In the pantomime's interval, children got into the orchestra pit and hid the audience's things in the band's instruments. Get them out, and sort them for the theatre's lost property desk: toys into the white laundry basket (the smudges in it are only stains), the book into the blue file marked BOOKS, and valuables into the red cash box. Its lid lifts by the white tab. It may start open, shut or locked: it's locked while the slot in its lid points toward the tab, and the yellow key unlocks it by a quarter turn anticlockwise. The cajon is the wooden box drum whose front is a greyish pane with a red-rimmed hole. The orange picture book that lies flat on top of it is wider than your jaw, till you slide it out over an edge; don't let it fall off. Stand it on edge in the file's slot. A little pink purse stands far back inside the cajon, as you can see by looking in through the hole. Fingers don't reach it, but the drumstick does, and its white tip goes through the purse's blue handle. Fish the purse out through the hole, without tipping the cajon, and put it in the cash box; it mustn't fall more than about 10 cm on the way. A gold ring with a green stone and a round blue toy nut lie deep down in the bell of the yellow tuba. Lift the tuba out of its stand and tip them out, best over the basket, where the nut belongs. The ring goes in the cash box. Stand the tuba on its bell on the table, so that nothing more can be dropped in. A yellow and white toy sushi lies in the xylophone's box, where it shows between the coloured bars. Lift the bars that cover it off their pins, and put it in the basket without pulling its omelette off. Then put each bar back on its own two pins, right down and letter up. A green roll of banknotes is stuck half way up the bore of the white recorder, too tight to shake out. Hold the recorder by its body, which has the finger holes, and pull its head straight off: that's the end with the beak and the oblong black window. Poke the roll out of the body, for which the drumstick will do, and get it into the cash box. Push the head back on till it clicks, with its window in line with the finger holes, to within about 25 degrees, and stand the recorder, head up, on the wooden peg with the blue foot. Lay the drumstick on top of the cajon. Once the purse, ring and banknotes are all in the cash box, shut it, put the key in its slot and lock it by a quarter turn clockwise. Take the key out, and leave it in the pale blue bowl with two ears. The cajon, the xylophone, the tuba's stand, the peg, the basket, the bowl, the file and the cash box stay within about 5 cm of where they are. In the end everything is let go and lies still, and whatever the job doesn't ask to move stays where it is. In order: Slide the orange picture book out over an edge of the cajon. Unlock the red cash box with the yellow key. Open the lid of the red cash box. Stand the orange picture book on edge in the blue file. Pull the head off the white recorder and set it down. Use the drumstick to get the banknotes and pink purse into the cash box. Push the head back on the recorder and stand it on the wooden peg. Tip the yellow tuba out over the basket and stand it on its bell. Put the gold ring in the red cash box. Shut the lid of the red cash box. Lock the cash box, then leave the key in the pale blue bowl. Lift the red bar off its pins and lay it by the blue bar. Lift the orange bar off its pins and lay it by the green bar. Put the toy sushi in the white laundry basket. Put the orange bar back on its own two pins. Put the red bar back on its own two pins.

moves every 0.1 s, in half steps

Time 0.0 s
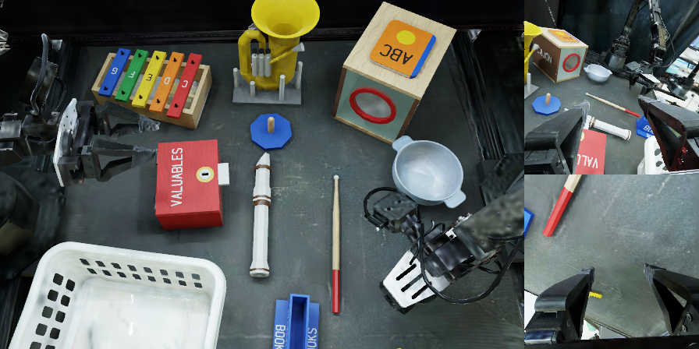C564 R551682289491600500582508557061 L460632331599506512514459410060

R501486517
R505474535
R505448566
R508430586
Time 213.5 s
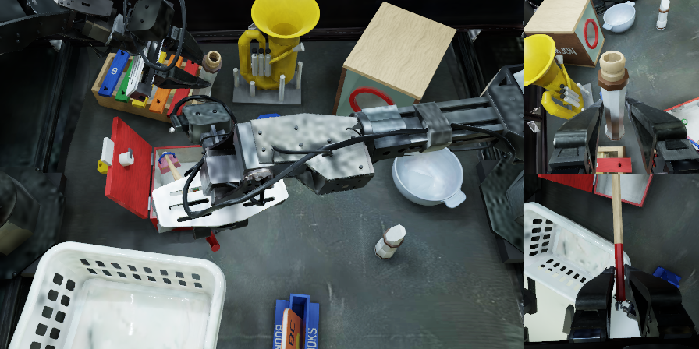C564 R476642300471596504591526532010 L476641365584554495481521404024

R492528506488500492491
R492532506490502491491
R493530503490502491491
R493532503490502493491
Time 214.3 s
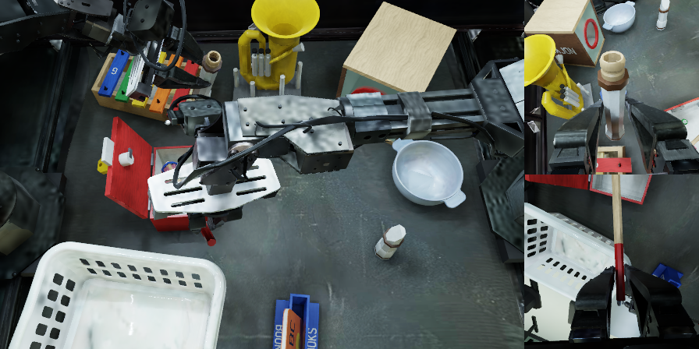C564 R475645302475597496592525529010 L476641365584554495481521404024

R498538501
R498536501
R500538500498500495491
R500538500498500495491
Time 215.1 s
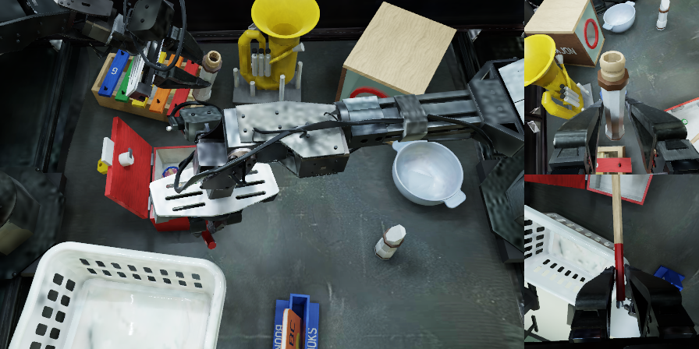C564 R474649302475597495592525529010 L476641365584554495481521404024

R500538500
R500540500499500494491
R500536500
R500532500
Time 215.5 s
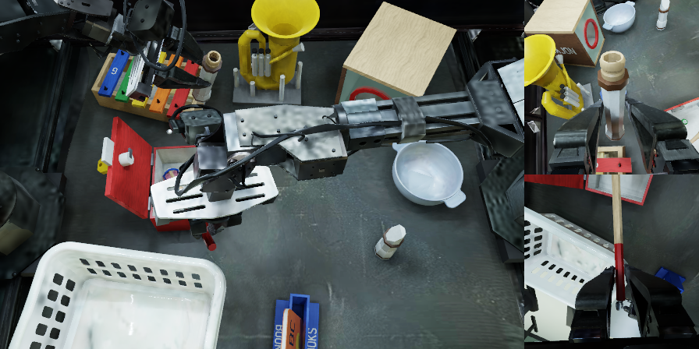C564 R474650302475597495592525529010 L476641365584554495481521404024

R502530499
R502528499
R500528500
R500526500
R501520502
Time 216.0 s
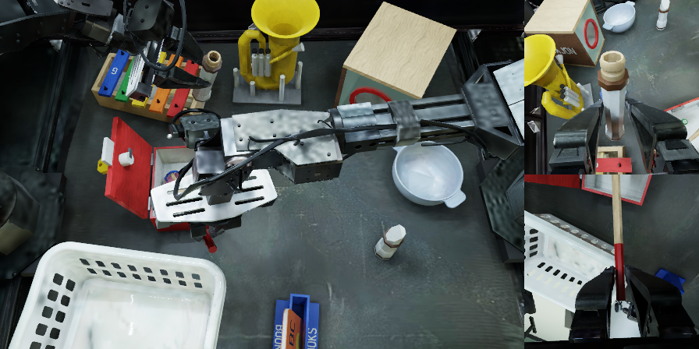C564 R474653302477597495593524529010 L476641365584554495481521404024

R501512502
R502506499
hold
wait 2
R501492497499500503491
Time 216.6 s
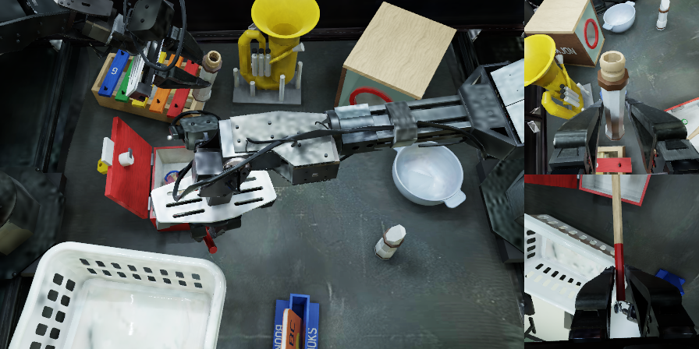C564 R474654302478597495593523529010 L476641365584554495481521404024

R502480495
R503476492
R506476489
R506474484
R507474482
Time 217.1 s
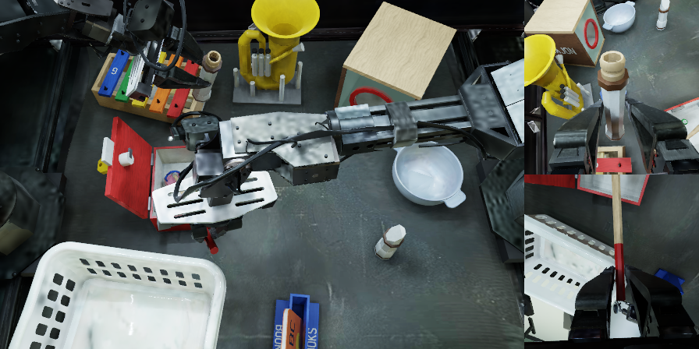C564 R475654302478597495593523529010 L476641365584554495481521404024

R508476479
R509476476
R508474474
R510476474
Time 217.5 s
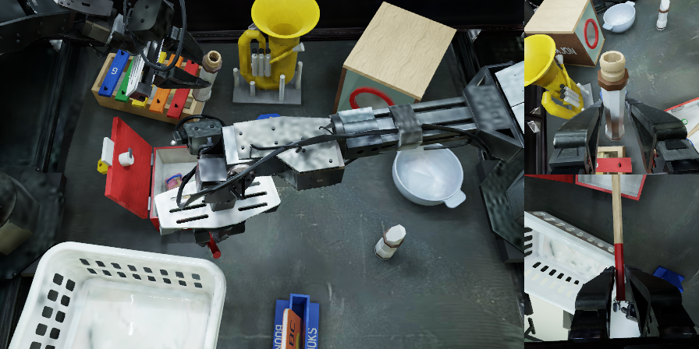C564 R476654300478597495593522529010 L476641365584554495481521404024

R508480474
R508478474
R504474480
R503474483
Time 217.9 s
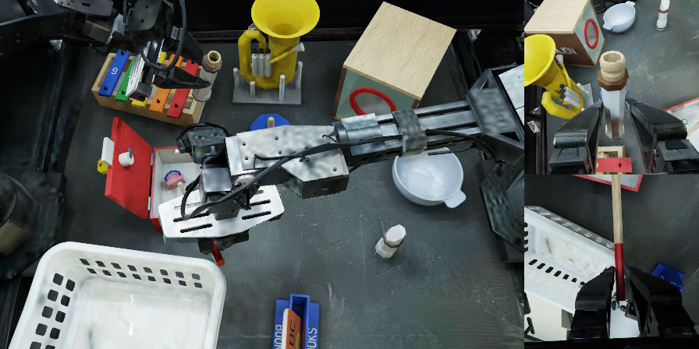C564 R477655298479598495593522529010 L476641365584554495481521404024

R502474486
R503472488
R503470488
R502470486
R504472480
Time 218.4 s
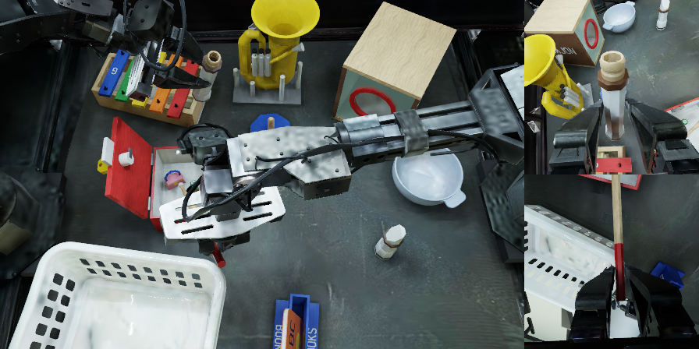C564 R477655297479598495593522529010 L476641365584554495481521404024

R506470475
R508470474
R505472478
R505472482500500504491
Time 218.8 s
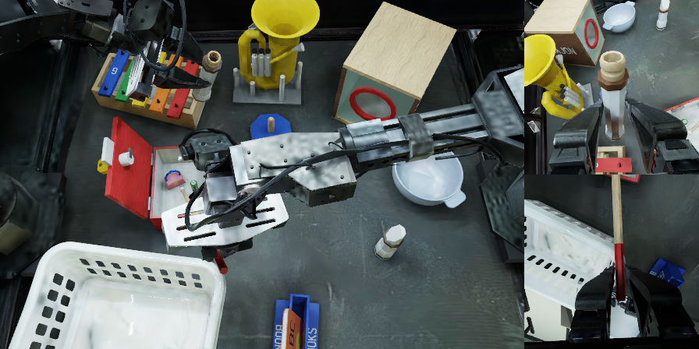C564 R478655295479598495593522529010 L476641365584554495481521404024

R506474484
R509472481
R508470479
R510472483
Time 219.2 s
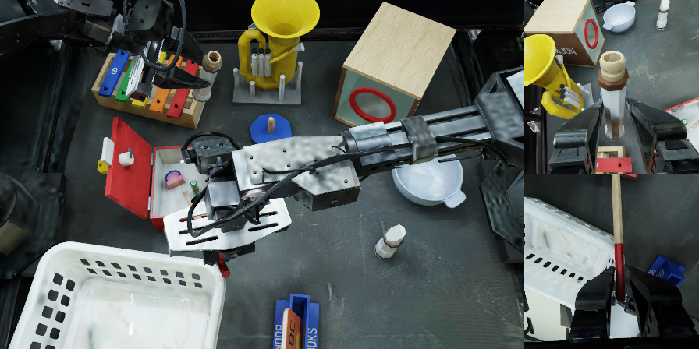C564 R479654294479598495593521529010 L476641365584554495481521404024

R511474486
R512476488
R512476488
R512476488
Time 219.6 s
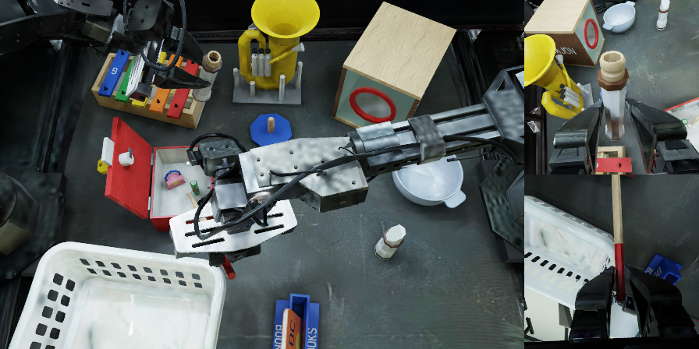C564 R481655293479598495593521529010 L476641365584554495481521404024

R512476488
R512476488
R512478488
R509476490
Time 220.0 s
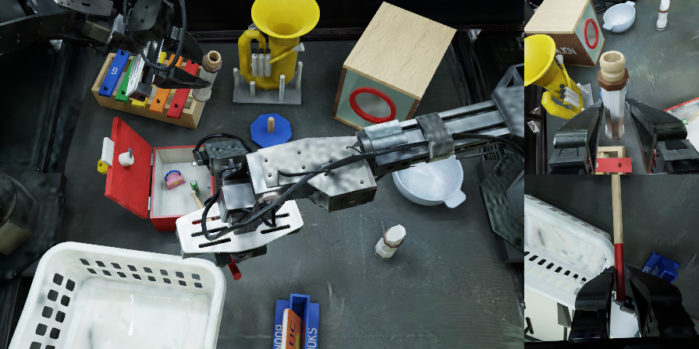C564 R483655293479598495593521529010 L476641365584554495481521404024

R504476489
R502474490
R502476490
R501476488
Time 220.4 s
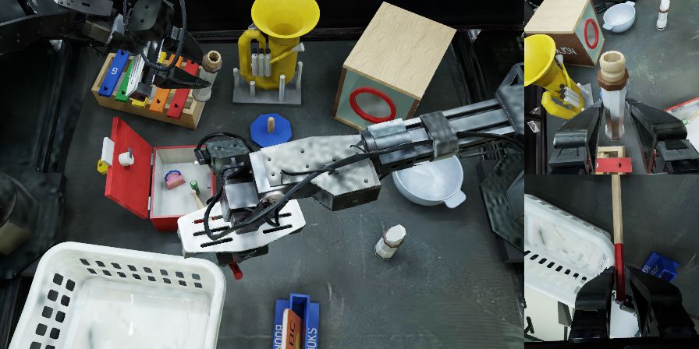C564 R483653293478597495593522529010 L476641365584554495481521404024

R502482490
R502490495
R500494500
hold
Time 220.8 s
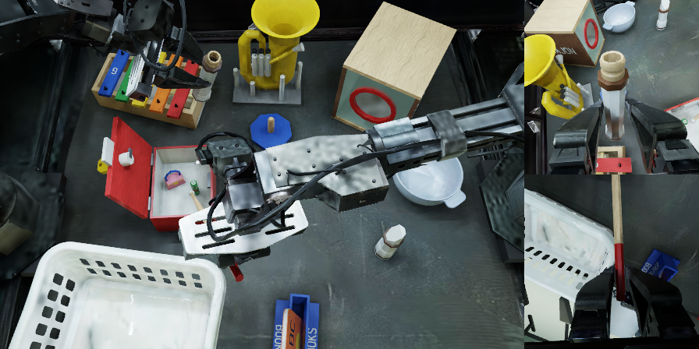C564 R484652292477597495593524529010 L476641365584554495481521404024

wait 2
R502502504
R502502505499500498491
R503502512
R502502519
R502502523
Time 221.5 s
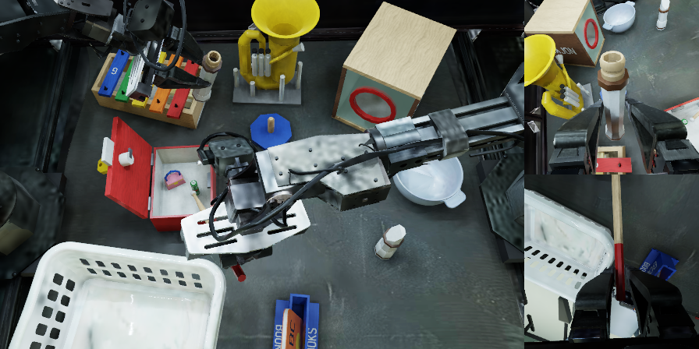C564 R484652292478597494593523529010 L476641365584554495481521404024

R500502530
R498502534
R498502534
R499502533
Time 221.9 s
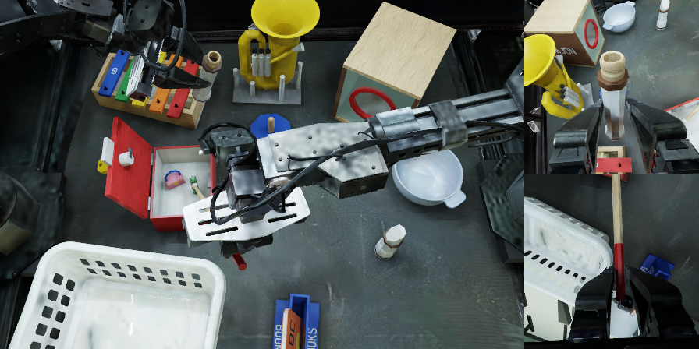C564 R485652296478597494593523529010 L476641365584554495481521404024

R498502534
R496480521
R496460511
R494438501
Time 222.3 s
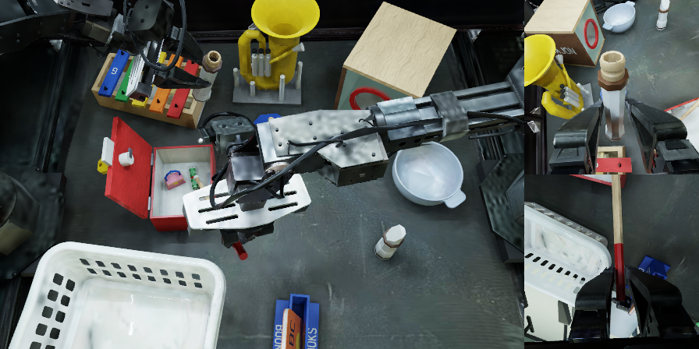C564 R485649298479598495593522529010 L476641365584554495481521404024

R491426495
R487414490
R484408489
R489448490
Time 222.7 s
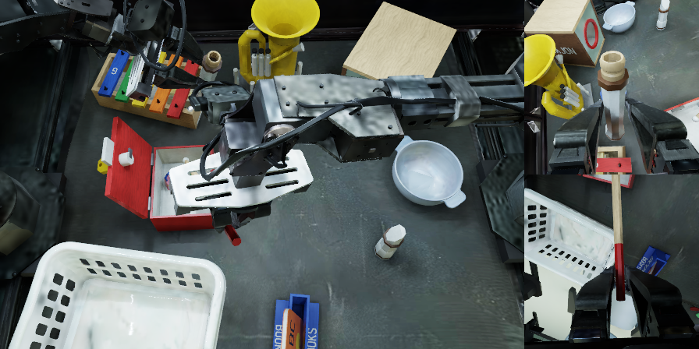C564 R483633298476597494593524528010 L476641365584554495481521404024

R494488492
R494512496
R492514497
R492516497
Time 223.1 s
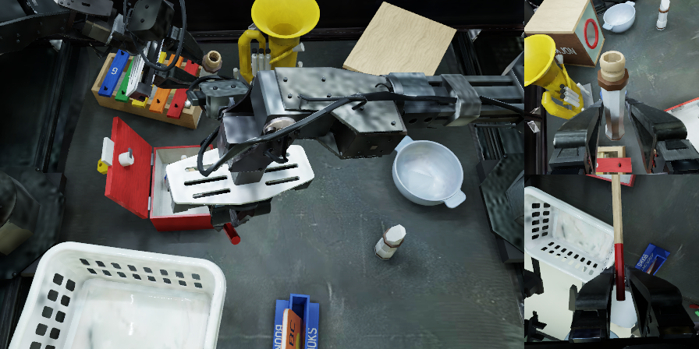C564 R483630297476597494593524529010 L476641365584554495481521404024

R494514496
R495512498
R497506499
R500504500
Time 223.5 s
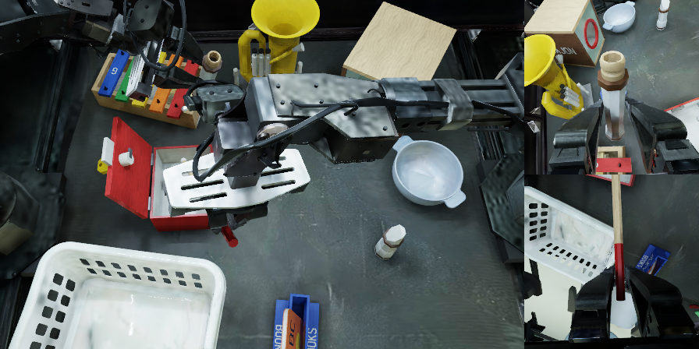C564 R483632297477597494593523529010 L476641365584554495481521404024

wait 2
R510488513
R522474525
R546446549
R563418573
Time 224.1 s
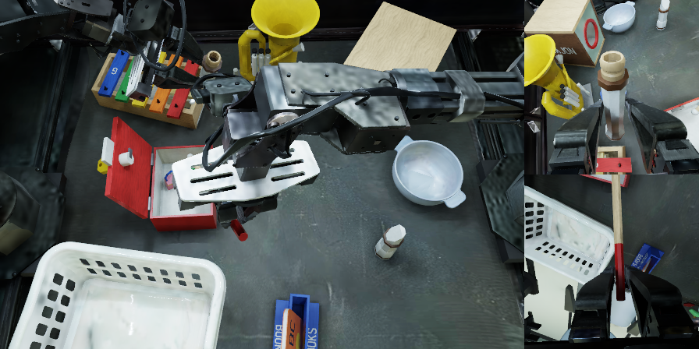C564 R487628300479598494593522530010 L476641365584554495481521404024

R572408588
R576410591
R577414584
R576414582
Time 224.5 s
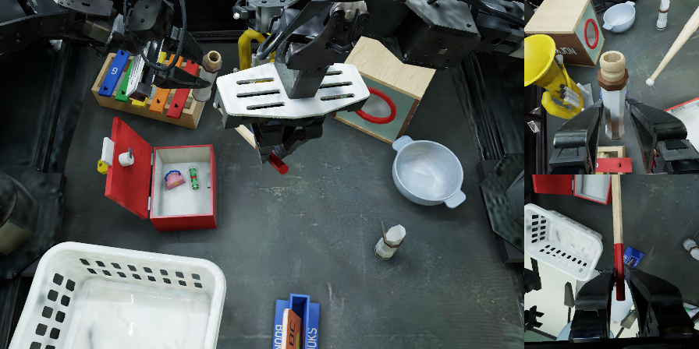C564 R498613314478597494593523529010 L476641365584554495481521404024

R576414582
R576416582
R574414583
R573412581
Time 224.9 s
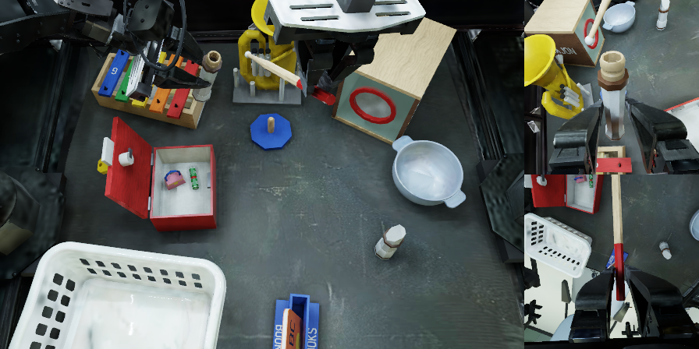C564 R510600327479597494593522529010 L476641365584554495481521404024

R550438554
R527470525
R511488504
R507492501
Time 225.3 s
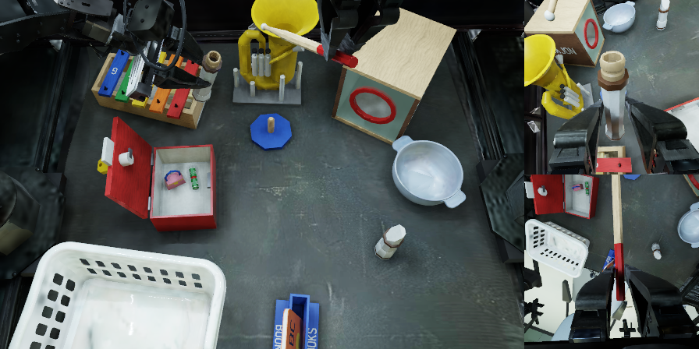C564 R515595332478597494593522528010 L476641365584554495481521404024

R506492504
R506492504
R505494502
R503496503
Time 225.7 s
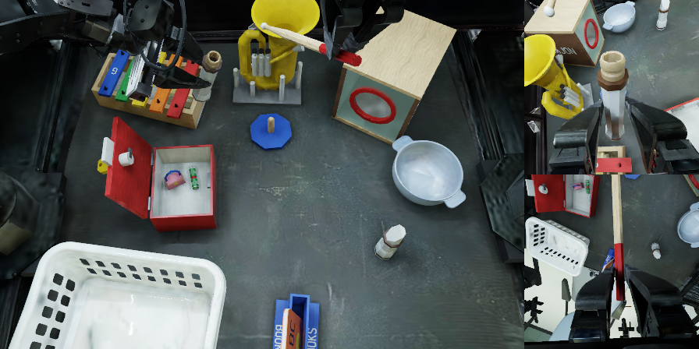C564 R515594332478597494593523529010 L476641365584554495481521404024

hold
hold
hold
hold
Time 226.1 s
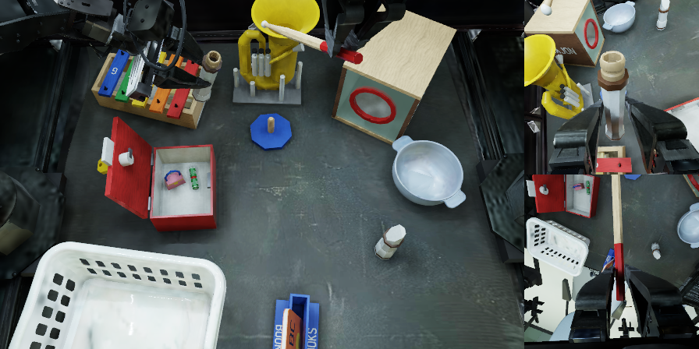C564 R515594332477597494593523529010 L476641365584554495481521404024

hold
R501504502499504498491
R504514514503508497491
R507526530506518495491
R512540547512526492491
R521554561517532490491
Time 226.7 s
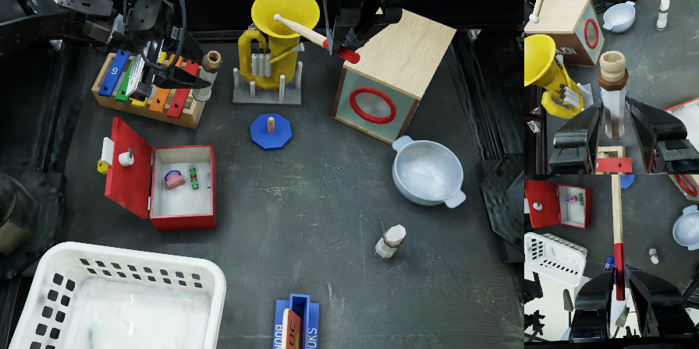C564 R516598336479598499595520522010 L476641365584554495481521404024

R531564574522536490491
R543572582526538489491
R555578589529538487491
R565582592534536487491
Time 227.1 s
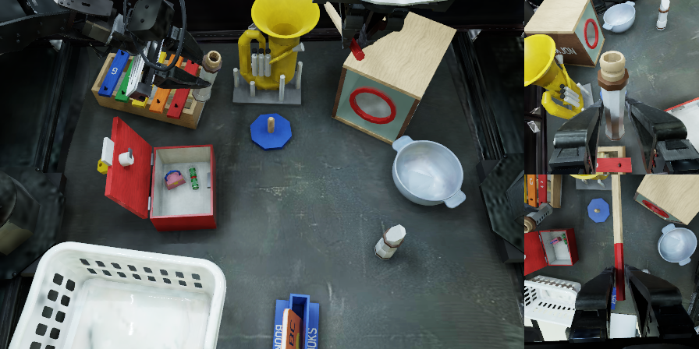C564 R525612352489597519599511501010 L476641365584554495481521404024

R574584592536532486491
R580580585536528488491
R583576579536522486491
R582572571534516487491
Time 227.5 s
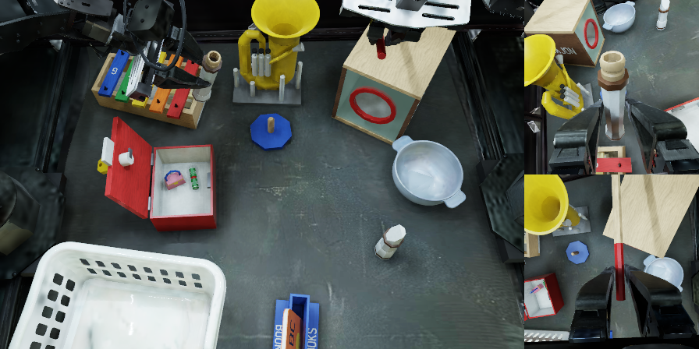C564 R538625366500592540599506487010 L476641365584554495481521404024

R580566561532512488491
R570558550528508490491
R559548539522506490491
R546538530518504492491
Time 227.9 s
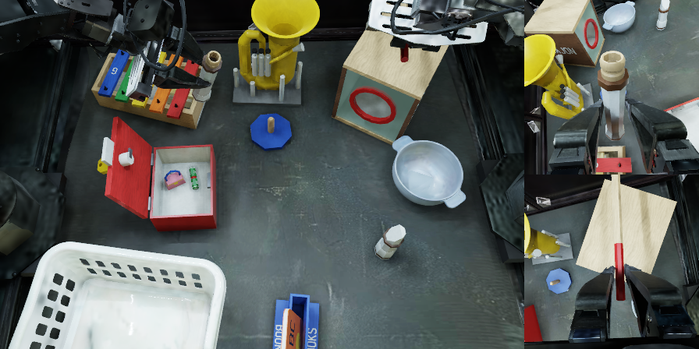C564 R550635373506585553598504483010 L476641365584554495481521404024

R529526522512502492491
R515514513506502495491
R506508508
R504506505
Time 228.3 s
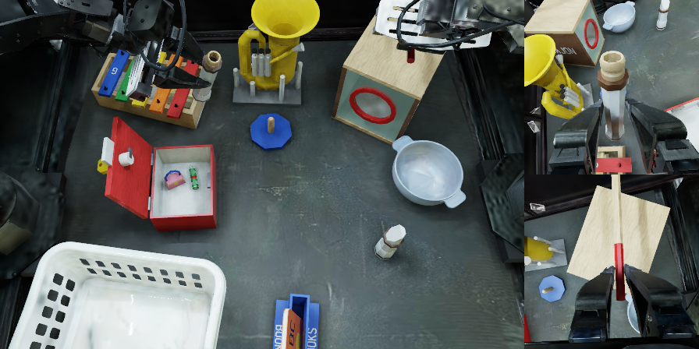C564 R553637375507583555599503483010 L476641365584554495481521404024

R500506504
R500506504
R502506504
R502506504
R501506502
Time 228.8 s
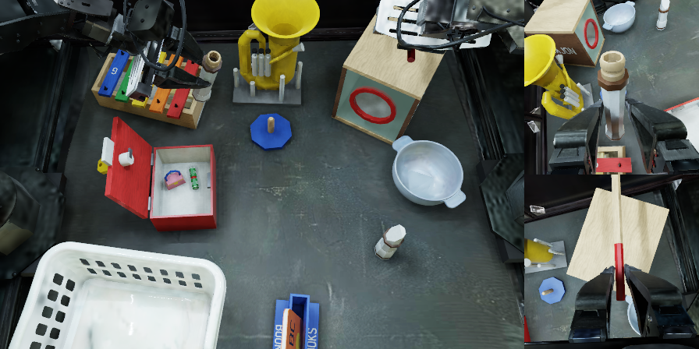C564 R553637375508582556598503482010 L476641365584554495481521404024

R500506500
hold
hold
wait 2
R498506501
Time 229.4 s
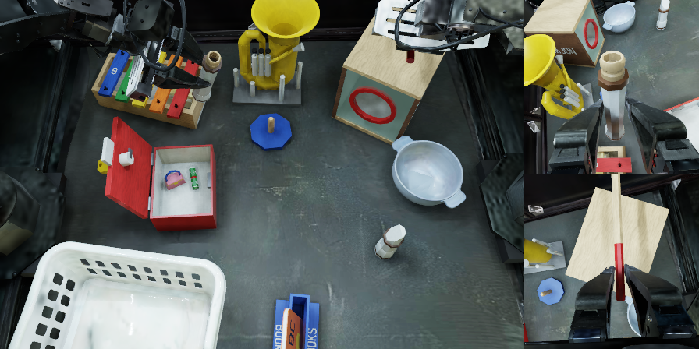C564 R553637375509582556598502482010 L476641365584554495481521404024

R498516501
R498520501
R498518501499498498491
R498516501
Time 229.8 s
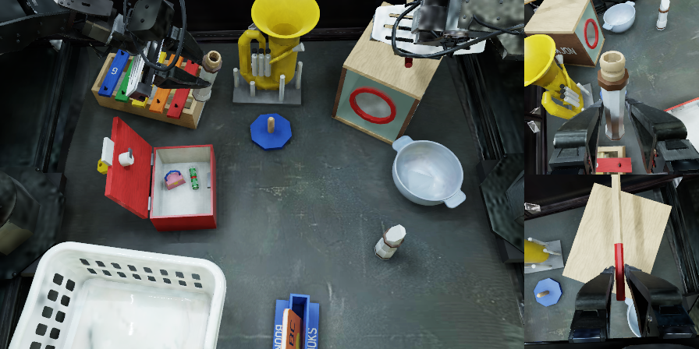C564 R553640376509582556598501482011 L476641365584554495481521404024

R498514501
R500512500
R500510500
R500512500
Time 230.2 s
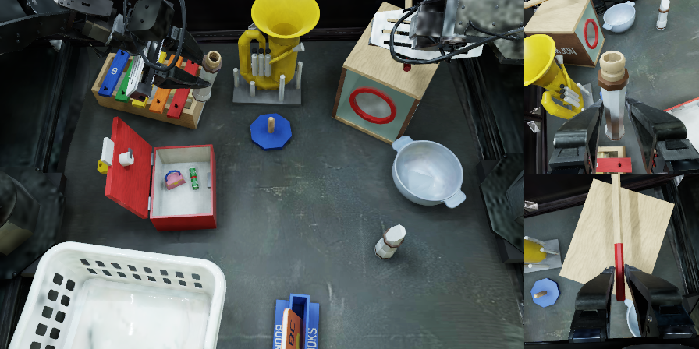C564 R553642376509582556598501483011 L476641365584554495481521404024

R500512500
R497510499
R497510499
R497512499
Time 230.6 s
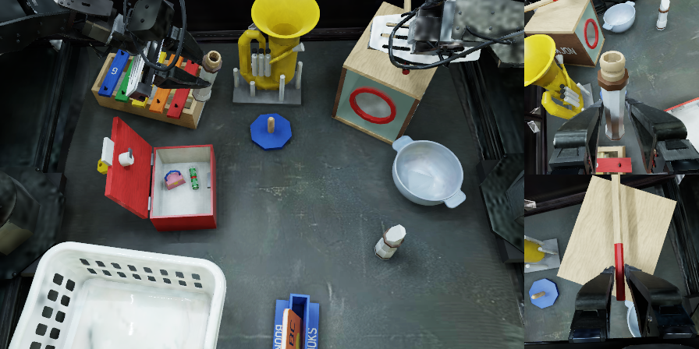C564 R553644376509582556598501482011 L476641365584554495481521404024

R498512501
R500512500501500502490
R499512498
R500510500
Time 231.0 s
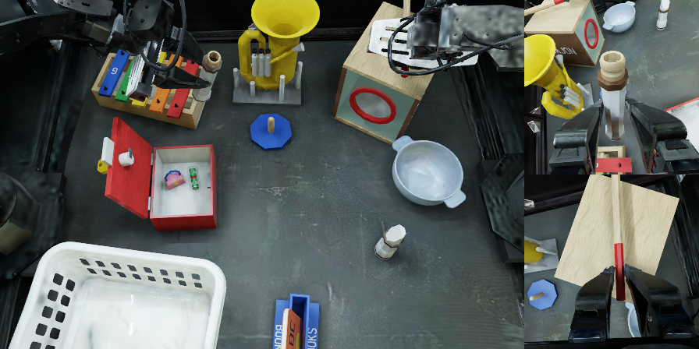C564 R553646376509582556598501482011 L476641365584554495481521404024

R499508498
R500506500
hold
hold
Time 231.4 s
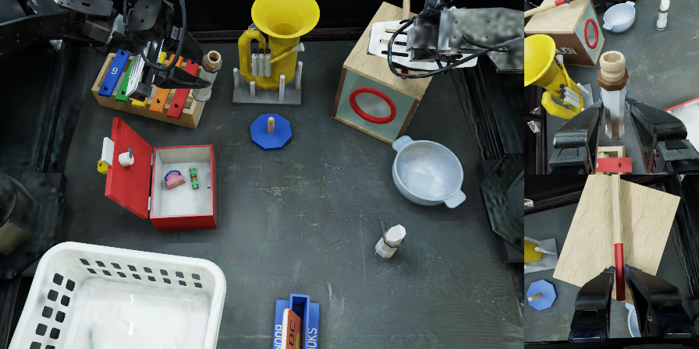C564 R553647376509582556598501482011 L476641365584554495481521404024

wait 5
R498502501
R500504500
R500508500
R500510500501502502491
R501508502
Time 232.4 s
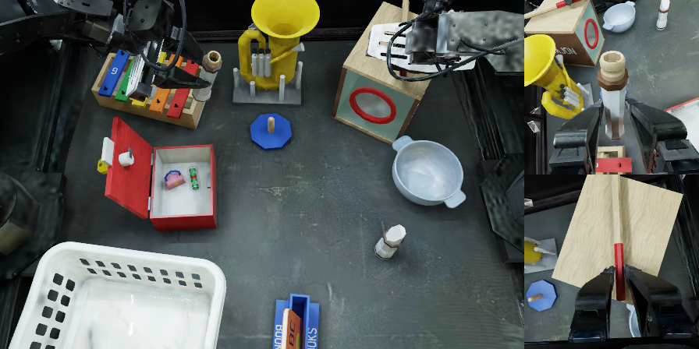C564 R553648376509582556598502482011 L476641365584554495481521404024

R501508502
R500508500
R500508500
R501510502
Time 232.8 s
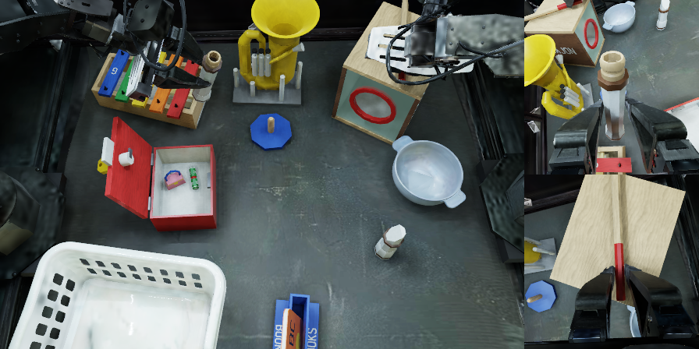C564 R553650376508582556598503481011 L476641365584554495481521404024

R503510501
R502510499
R503504501
R502504499
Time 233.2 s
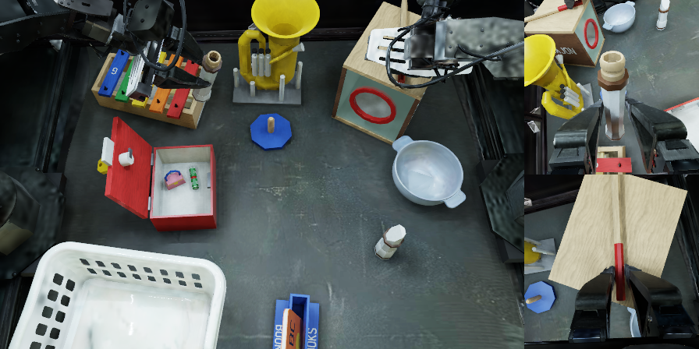C564 R553651376508582557598503482011 L476641365584554495481521404024

R501504497
R501504497
R502504499
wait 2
R500500500
R500500500
hold
R500496500
R498494501
R498492501
R498494501
R498494501
R496494502501500502518
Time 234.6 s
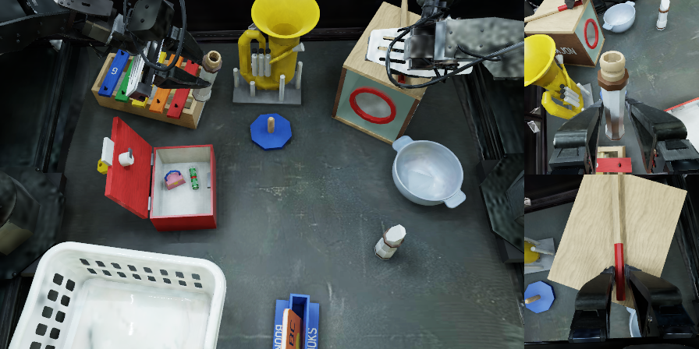C564 R553651376509582557598502482012 L476641365584554495481521404024

R496494502501500502518
R496494502501500502514
R496494502
R497494503
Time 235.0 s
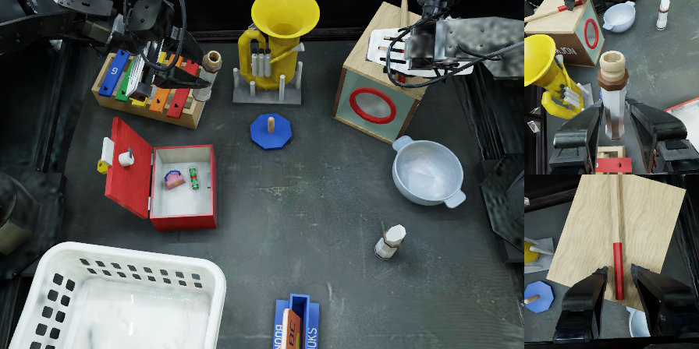C564 R553651376509582556598502481027 L476641365584554495481521404024

R495494502
R497494503
hold
R501496502
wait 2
R496478502502500504500
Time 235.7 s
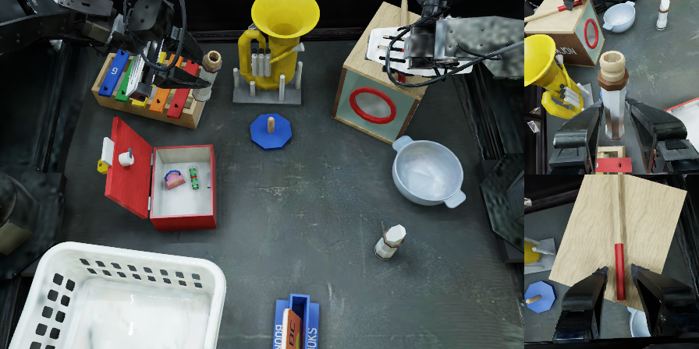C564 R553650376508582557598503482027 L476641365584554495481521404024

R492460501503500507500
R496448502
R499446498
R504444465498500496505
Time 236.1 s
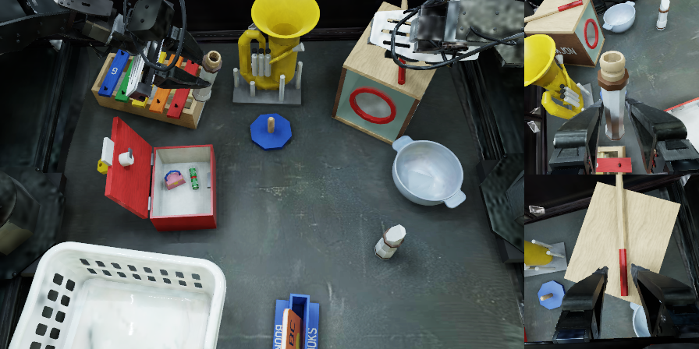C564 R552642376506581558598506481028 L476641365584554495481521404024

R506442434497502493505
R499432409496498495508
R494422402497498499505
R495416406498498501507
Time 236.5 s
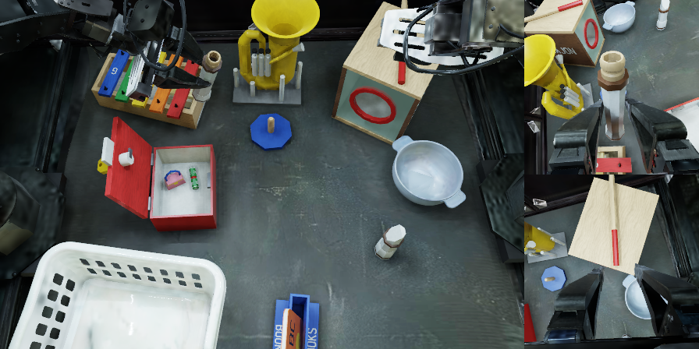C564 R552629363509582557598503481037 L476641365584554495481521404024

R495416406497498499505
R497416405499500498507
R497416405500500500505
R495420406499500498507
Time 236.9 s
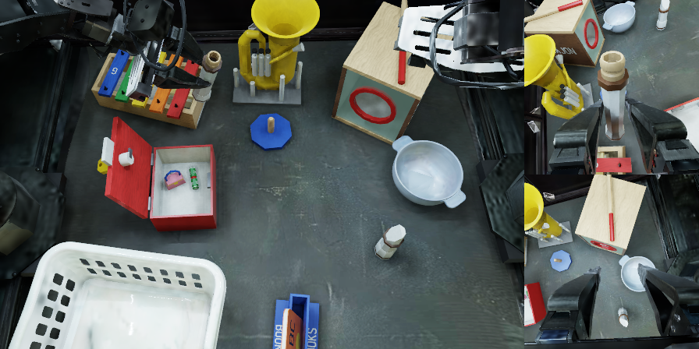C564 R551614347508582557598503481046 L476641365584554495481521404024

R494420408499498498505
R497450440
R498480470
R498498490
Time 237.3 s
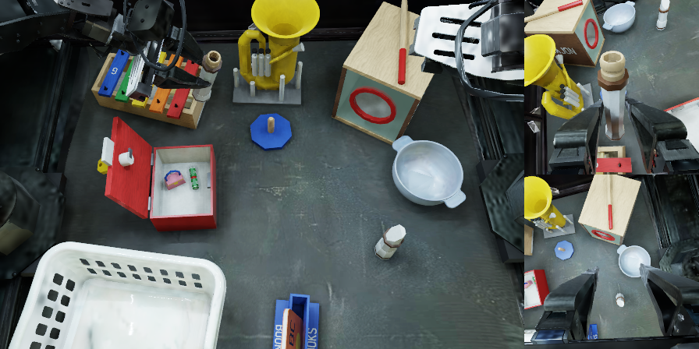C564 R551605338507582557598503482049 L476641365584554495481521404024

R498502495
R500504496
R500504496
R498504496
